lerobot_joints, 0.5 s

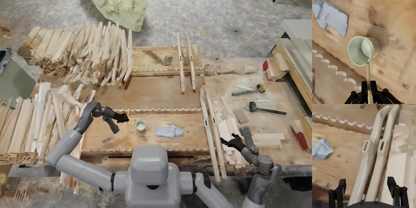R joints -67 44 105 -122 48 59 70, 257 -441 268, 75 29 -60, 35 -94 -1, 72. L joints 61 112 -61 -95 -18 -47 -57, 422 202 150, 9 -61 -79, -30 74 -60, 7. Camera -88 -28 1207, 52 2 -85, 1 -100 -2
{"right_j1.pos": -67.3, "right_j2.pos": 43.6, "right_j3.pos": 104.6, "right_j4.pos": -121.9, "right_j5.pos": 48.0, "right_j6.pos": 59.1, "right_j7.pos": 69.6, "right_grip.pos": 100, "left_j1.pos": 60.7, "left_j2.pos": 112.5, "left_j3.pos": -61.3, "left_j4.pos": -95.3, "left_j5.pos": -18.4, "left_j6.pos": -47.5, "left_j7.pos": -57.4, "left_grip.pos": 9}

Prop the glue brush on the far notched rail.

{"right_j1.pos": -67.3, "right_j2.pos": 43.6, "right_j3.pos": 104.6, "right_j4.pos": -121.9, "right_j5.pos": 48.0, "right_j6.pos": 59.1, "right_j7.pos": 69.6, "right_grip.pos": 100, "left_j1.pos": 61.7, "left_j2.pos": 112.2, "left_j3.pos": -62.4, "left_j4.pos": -96.4, "left_j5.pos": -7.0, "left_j6.pos": -47.3, "left_j7.pos": -53.3, "left_grip.pos": 0}
